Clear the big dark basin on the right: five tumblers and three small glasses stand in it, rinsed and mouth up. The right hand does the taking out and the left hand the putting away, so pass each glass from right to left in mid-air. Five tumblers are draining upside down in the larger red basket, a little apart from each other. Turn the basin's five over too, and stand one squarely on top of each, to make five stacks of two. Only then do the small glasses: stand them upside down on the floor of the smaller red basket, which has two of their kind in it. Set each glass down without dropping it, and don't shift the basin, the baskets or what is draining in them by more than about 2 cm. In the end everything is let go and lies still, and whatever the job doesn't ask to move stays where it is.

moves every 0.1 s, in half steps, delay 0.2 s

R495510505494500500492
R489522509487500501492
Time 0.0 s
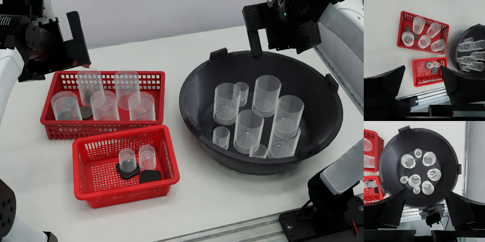C546 R546647447496577564598491517090 L435642430505568573597479514091

R474546520475500501494
R465562530466502503500
R463560529465502505500
R459558530469502508500
R457556530471502509500
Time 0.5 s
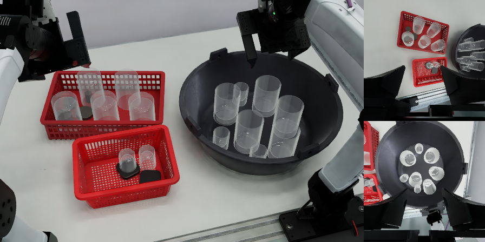C546 R542657451498586551598491518083 L435642430505568573597479514091

R452558532473502509500
R462540527479504509500
R463542527487504509500
R460542533495504511500
R456548540499504510500
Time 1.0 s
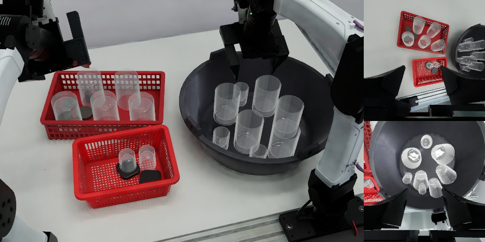C546 R536670455498594533598495519083 L435642430505568573597479514091

R461546537498504508500
R462550531498502506500
R468544526
R470542525
R471540521
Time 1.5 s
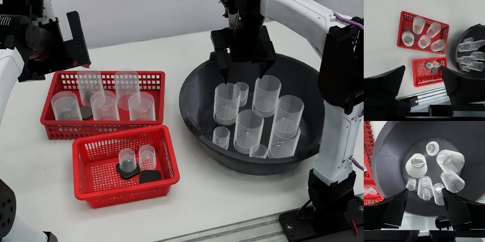C546 R531678461497595532598497518083 L435642430505568573597479514091

R472536517
R474530513
R477520508
R479520507
R480520505
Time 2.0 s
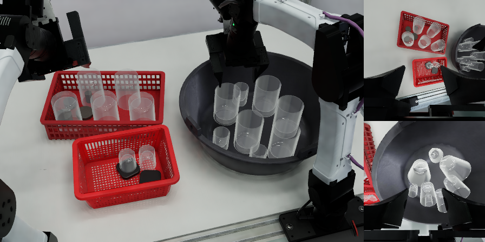C546 R528683465496594533598498517083 L435642430505568573597479514091

R480524505
R480526505
R482522503
R485516500
R486512498
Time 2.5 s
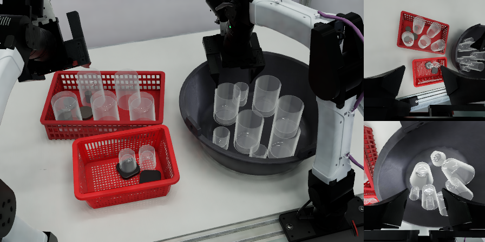C546 R527685466496594533598498517083 L435642430505568573597479514091

R488510497
R488510497
R489510495
R489510495
R489510495
R489510495
R489510495
R490508497
R494506498
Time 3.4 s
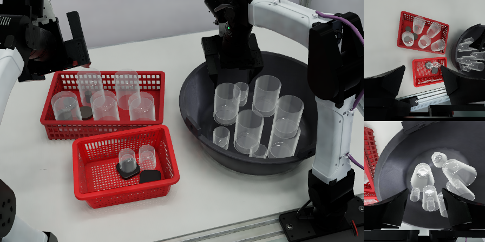C546 R526686466495594533599499517083 L435642430505568573597479514091

hold
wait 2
R498508501
R498514501
R496532501
R495542503
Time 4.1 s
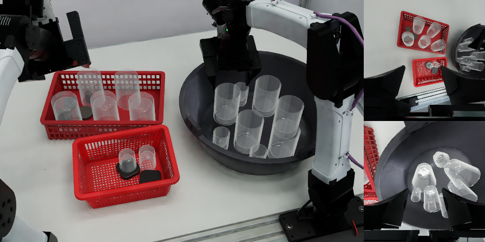C546 R525688466495594533599499517083 L435642430505568573597479514091

R495540503
R494536507
R494526509
R494524509
R494522507
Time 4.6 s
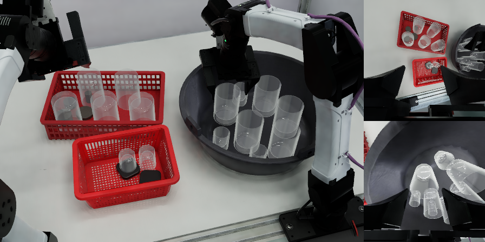C546 R525695466496595532599499517083 L435642430505568573597479514091

R495520505
R496514505
R496514505
R497514503
R497514503
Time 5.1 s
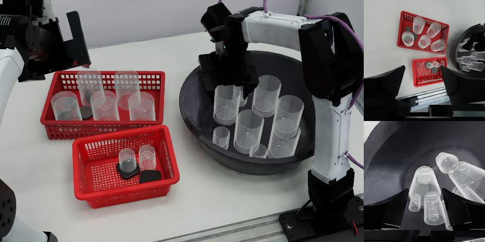C546 R525699466495595532599499517083 L435642430505568573597479514091

R499510502
R499504504
hold
hold
hold
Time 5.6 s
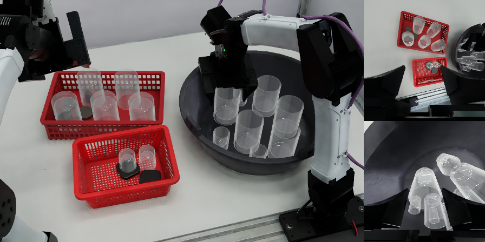C546 R525701466495594533599499517083 L435642430505568573597479514091

hold
R500500500500500500460
R500500500500500500460
R500500500500500500460
R500500500500500500460
R500500500500500500460
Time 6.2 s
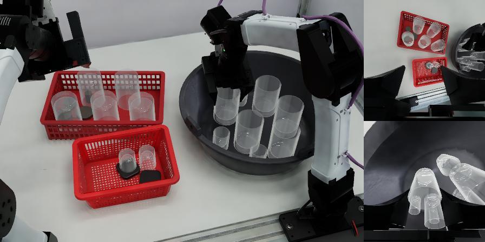C546 R525701466495594533599499517066 L435642430505568573597479514091

R500500500500500500460
R500486500 L504500499502498494500
R500474500 L510500501505496489500
R498444499498500506490 L520500501508492477500
R496414499497500510490 L532492503515490467500
R495402503498500514490 L535480508522490465500
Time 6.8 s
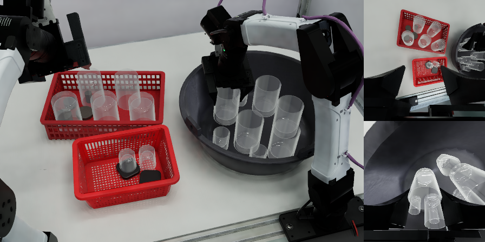C546 R525700466496595532599499517066 L435645430505569572596477516091

R488388505500500523490 L539472511525490463500
R488384497498500529490 L544468514525490463500
R488372491497500532490 L547470517525490461500
R489384493500500529490 L541474515522492467500
R481378486501500535490 L539472515522492467500
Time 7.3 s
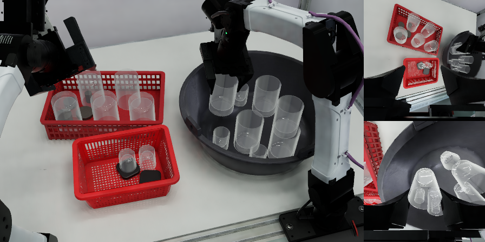C546 R522688466486595527598509518066 L440646429511563577589459521091

R474374481500498539490 L541468515525490463500
R469366477499500543490 L546468515525490461500
R459366476498500553490 L555470513527488454500
R450374470496500559490 L558464516531484448500
R444388464495498565490 L560462516532482444500
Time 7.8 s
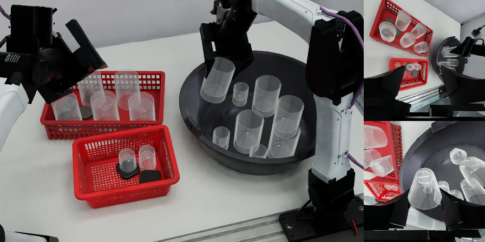C546 R516675465470593523595527517066 L447646429517555582579443523091

R438390462494498569490 L559458518535478441500
R433392465494498573490 L554452523535476441500
R430394468496498576490 L552452523535474439500
R429394472496496576490 L549448524536474437500
R428390474497496578490 L548446521536472437500
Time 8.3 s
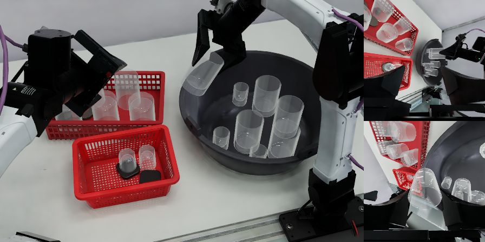C546 R507666458444581515583555511066 L459648429523540589557420521091

R428384476499496581490 L546444521536472435500
R428380474501496581490 L542440520539472434500
R427372472503494582490 L530440519539470434500
R429368472505492580490 L520444518536472437500
R444376476508492569490 L508446517528476450500
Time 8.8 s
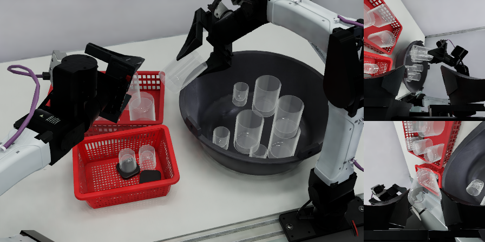C546 R497661455421560511560580501066 L470648430522521595528405514091

R449378474510490563490 L498448514523482461500
R459380476513490558490 L491452510519486470500
R463384475514490554490 L493462504515490475500
R470388473515490550490 L498476501511494482500
R480394476516490542490 L500484500510496486500
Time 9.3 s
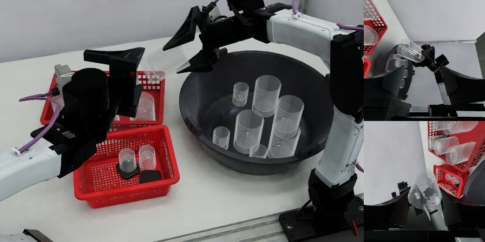C546 R488656453408538511538592495066 L471644432515507599507400506091

R486398475516490542490 L502486501507498489500
R488400476517490544490 L502488501506498491500
R487404472516490546490 L502488501506498493500
R487404472516490546490 L504488501505500495500
R491402473518490540490 L504492501
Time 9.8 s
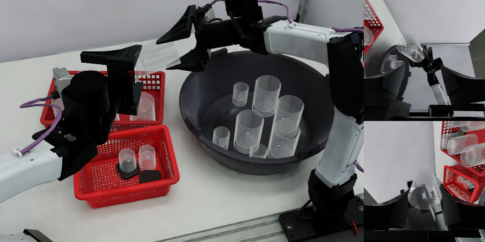C546 R484653453404525510524597491066 L471643432513504599503400503091

R496404478520492541490 L504494501
R499412481519492538490 L502492501
R501422480518494532490 L502492501
R501428482518492526490 L502492501
R502434484519494520490 L502492501
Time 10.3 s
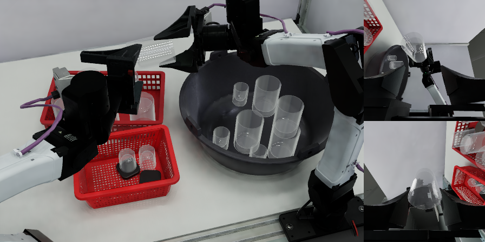C546 R482648451401511510510599490066 L471642432513503599503400503091

R504440485518494517490 L502492501
R504446486519494515490 L502494501
R504448486517496513490 L502496501
R504452486517496513490
R504452486517496513490
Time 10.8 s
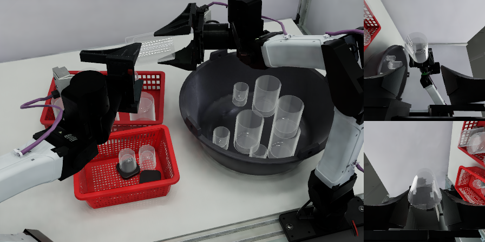C546 R482646451401507509506599492066 L471642432513502599502400502091

R504452486517496513490
R504452486517496513490
R504452486515496512490
R504454486515496512490
R504454486515496512490
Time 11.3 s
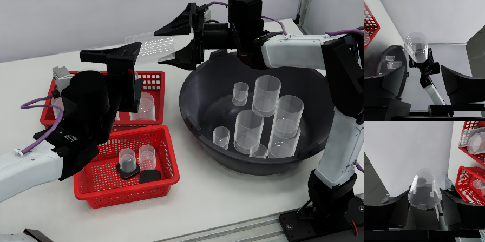C546 R482646451401507509506599492066 L471641432513501599501400501091

R504454486515496512490
R504454486518496511490
R504454486518496511490
R504452486518496511490
R504454486518496511490
R504452486518496511490
R504454486518496511490
R504452486518496511490
R504454486518496511490
R504454486518496511490
R504454486518496511490
R504454486518496511490
R504452486518496511490 L501504511
R503454488516496511490 L500508523501502498500
R505456489514496510490 L501512550
R505460491514498510490 L501512573502506494500
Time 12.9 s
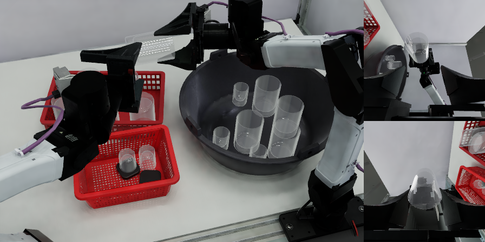C546 R482645451400506508505600492066 L472642433513502599502400502091

R504460493514498510490 L502502567504506495500
R504462493512500508490 L512480572508510492500
R505462491512498508490 L519452574513510491500
R504462486512496508490 L514456568510508492500
R504462485512496508490 L510466555507506496500
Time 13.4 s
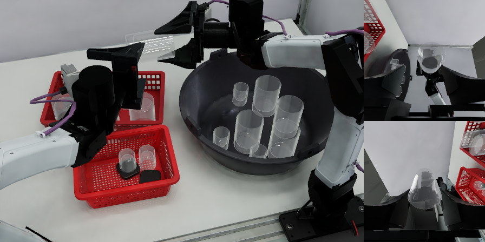C546 R482645451401505509505600493066 L472648445515504599501400504091

R504462486512496509490 L508472538505506497500
R504462486512496509490 L505472526505504497460
R503462488512496509490 L503472519505502497460
R503462488512496508490 L499480512504502499460
R503462488512496508490 L497496510499500502460
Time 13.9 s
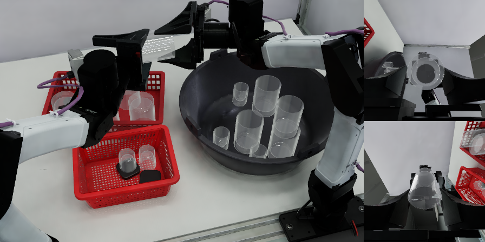C546 R482645451401505509505600493066 L474645453517500599498400500065

R503462488512496508490 L497496510499502502460
R503462488511496507490 L497496510499500502460
R503462488511496507526 L497496510
R503462488511496507526 L498496508
R503462488511496507525 L498496508
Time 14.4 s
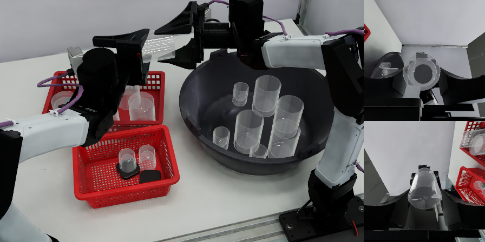C546 R482645451401505509505600494066 L474645453517500599498400500065

R503466490509498506500 L496482505
R503468490509498506500 L496478505
R502468492509498506500 L496478505
R502470492509498506500 L495478505
R512472493507498506500 L491476504
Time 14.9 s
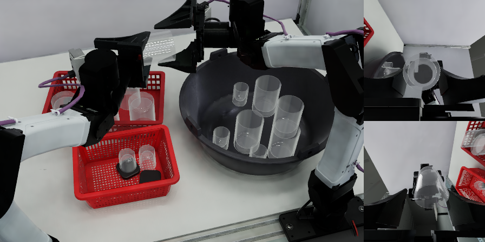C546 R482644450400504508504600495091 L474647453517502599498400503065

R522474494509498506500 L485474502
R549478497510498503500 L471470500503500503490
R573484499511498499500 L455464496
R590500506513496483500 L443472505499500518490
R597518518517498469500 L436482514497498534490
R590544527517498453500 L441496525495502548490
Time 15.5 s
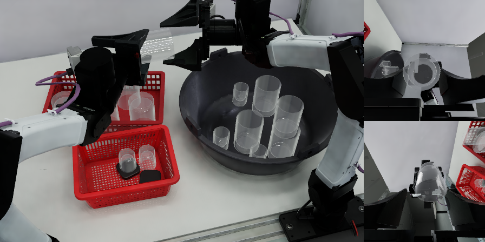C546 R489640450400503506503600500091 L471645453518501598497400502065

R586566528513496444500 L455482529500510554490
R587592524507494436500 L461462537506516554490
R593610523502494432500 L463460544509516556490
R573610514493494444500 L477462531509514542490
R577616513491496444500 L478470529509514544490
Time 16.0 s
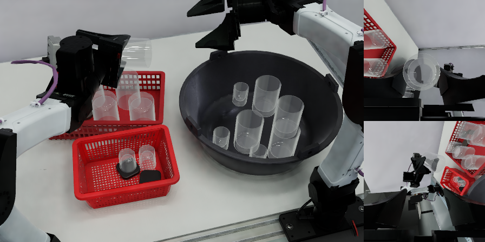C546 R503638457403524510525595520091 L459652459516517597527405513065

R584610511494496440500 L473468532508514546490
R568586508494498453500 L475456530513512537490
R579584515497498449491 L465454538514510541490
R584590513498498446491 L463458538513512545490
R572576511496498453493 L472454534513510537490
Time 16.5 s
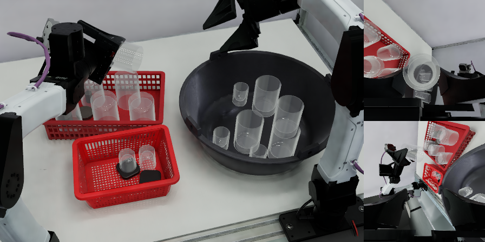C546 R514649461412547511548584525089 L454657464516527595550415515065

R581580516497498449500 L465456538511510542490
R587582516498498446500 L462460539510510546490
R573570512496498453500 L470454535512510539490
R583574514497500449500 L462456539512510541490
R589578514498500446500 L458462540510510546490
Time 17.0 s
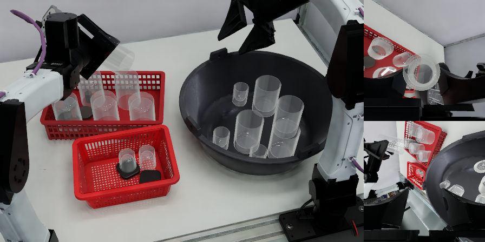C546 R525655466426565516566567533083 L448660470514534593570430515065

R578568511496500455500 L466456534512510539490
R586570517497500451500 L460458541511510542490
R593574517498498448500 L455462542510510546490
R579564513496498455500 L465454538512508539490
R582576512497498451500 L457456542511508542490
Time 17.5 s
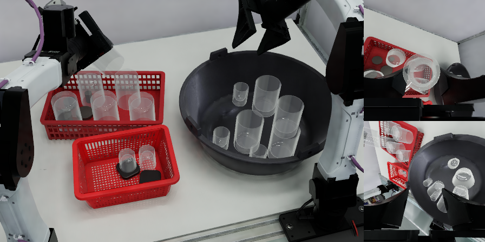C546 R536662471444580523580546538083 L442664476511541591586450512065

R584586513498500448500 L453460541510508546490
R573580507496500453500 L456452540512506539490
R562594502496500453500 L456456538512504539490
R549594497497500458500 L461460531513504537490
R543594495497500458500 L465458530513504537490
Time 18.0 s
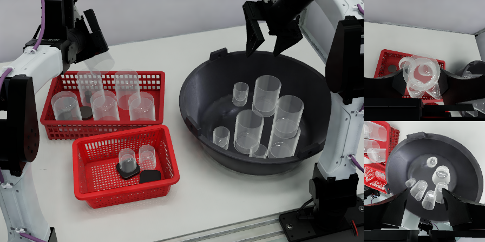C546 R545670474461588528588527540083 L438667480508545589594468508065

R535578493500498463500 L469454531514502531490
R530554496503498468500 L472458528515502529490
R528542495504500472500 L477458525515502527490
R527534491501500475500 L481458524516502525490
R524532488500500477500 L483458522516502523490
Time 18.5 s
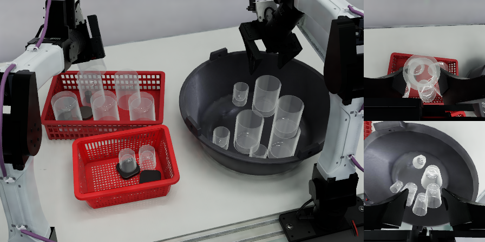C546 R548682475475592529591511541083 L435671482503549587599485505065

R523530484498500479500 L485458523517500521490
R524532482495500480500 L490458522516502519490
R522526479495500482500 L492460521516502517490
R522522479494500486500 L494462521517502515490
R522520479493500488500 L494458521517500513490
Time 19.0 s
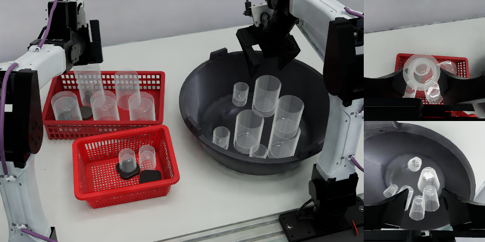C546 R548685476481593533591504542083 L433674482499550587600495504065

R522518479491500487500 L494454521518500509490
R523518477491500489500 L495454519517500507490
R521518477491500489500 L495454519517500505490
R521518477491500489500 L495454519518500503490
R521518477491500489500 L495454519518500503490
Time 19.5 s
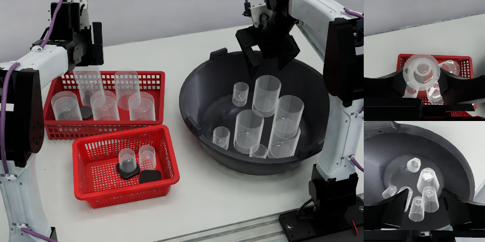C546 R548685476482592534591503542083 L433674482498550587600499503065

R521518475489500489500 L495454519518498503490
R521518475489500489500 L495454519518498503490
R521518475489500489500 L495454517518498503490
R521518475489500489500 L495456517516500502490
R521518475489500489500 L495456517516500502490
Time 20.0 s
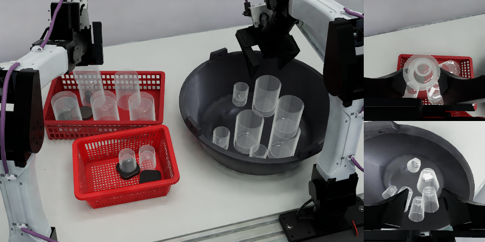C546 R548685477482592534591503542083 L433674482497550587600500503065

R519518474489500489500 L497456518516500502490
R517516478490500491500 L497456518516500502490
R511510484493500496500 L497456518516500502490
R505506489 L497456518516500502490
R505504491 L495456517516500502490
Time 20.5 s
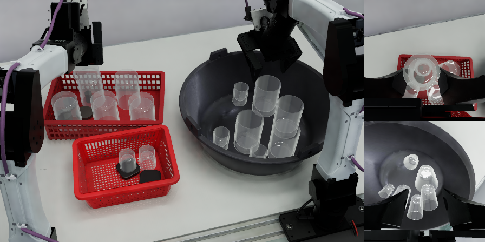C546 R550686475486594531591500541083 L433674482497550587600500503065

R505504491 L498458516516500502490
R504504493 L496460514514500502490
R504502493 L497464512512500501490
R504502493 L497468510510500501490
R504502493 L497468510510500501490
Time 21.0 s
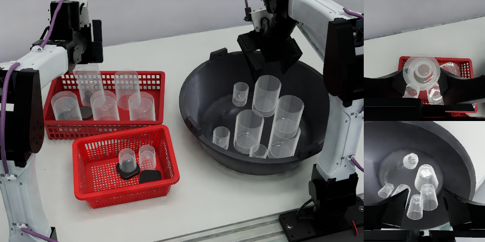C546 R550687474486594531591500542083 L433673483497547588600501503065

R504502493 L497468510510500501490
R504502493 L497468510510498501490
R504502493 L498470508510498501490
R504502495 L498470508508498500490
R503502497 L498470508508500500490
L498470508509500498490
L498470508509500498490
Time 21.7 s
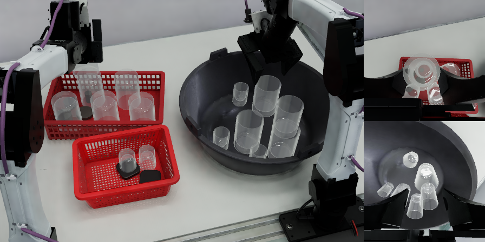C546 R550687473486595529591500542083 L432672483497547588600501503065

L500470508509500498490
L500470508509500498490
R501506502 L500476508509500498490
R503512505 L499480510511500499490
R505530505 L501492511513500499490
R503540511 L501504511513500499490
R502540515 L500510508511500499490
R499534518506500502500 L500510508509500498490
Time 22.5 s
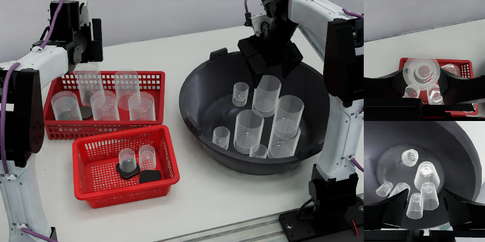C546 R551691471487595527591501542083 L432673484497545589600501503065

R498530522508500502500 L499502510511500499490
R499530520506502502500 L499498510511500499490
R499528518 L500496508511500499490
R499524520 L500498508509500498490
R499522518 L500498506506500500490
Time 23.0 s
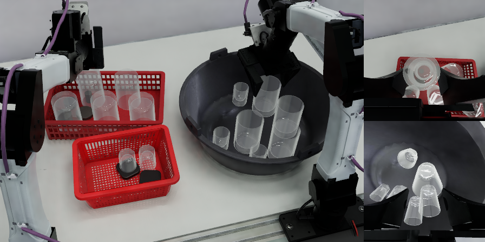C546 R551696471486595528591501542083 L432677484497543590600501503065

R500526516 L500502506
R500530515 L499506504
R500528515 L499506502
R500522515 L499506502
R500518515 L500506500
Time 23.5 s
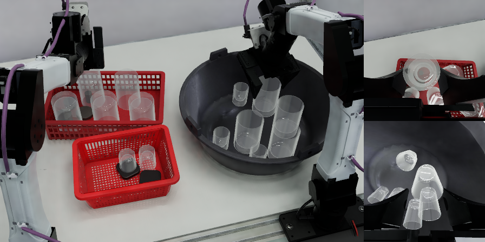C546 R551698472486595529591500543083 L432677485497541591600500503065

R500518515 L500506500
R501518513 L500506500
R501518511 L500506500
R501518511 L500506500
R501518511 L500506500
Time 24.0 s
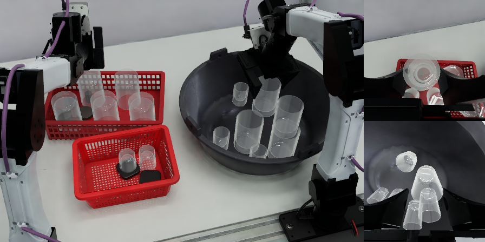C546 R551698472486594530591500543083 L432677485497540592600500503065

R501518511 L500506500
R501518511 L501506498
R501518511 L499506498
R502518509 L499506498
R500516506 L501506498
R501510504 L501506498
R499504502 L501506498
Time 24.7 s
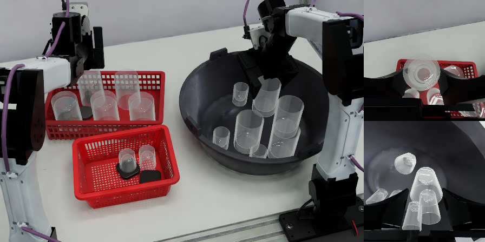C546 R551700473486595530591500542083 L432677485497540592600500503065

L501506498
L501506498
L501506498
L501506498
L501506498
L501506498
L501506498
L501506498
L501506498
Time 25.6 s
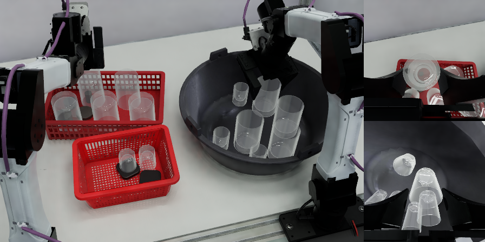C546 R551700474486595529591500542083 L432677485497540592600500504065

L499506498
L499506498
R500500500500500500460 L499506498498500499527
R500498500500500500460 L499506498498500499527
R500500500500500500460 L499506498498500499525
R498498499500500500460 L499504498
R498500499500500500460 L499502498
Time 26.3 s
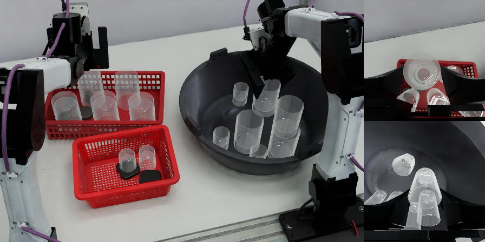C546 R551701474487595530591500542066 L432677485497540592600500504090

R498500499500500500460 L499504498
L499504498
R498486499 L500490492
R498472499 L499478487
R498436499 L499444475
R498400499 L500410461
R491364504499500512490 L504386449501500496500
R485350500498500522490 L510362447506498493500
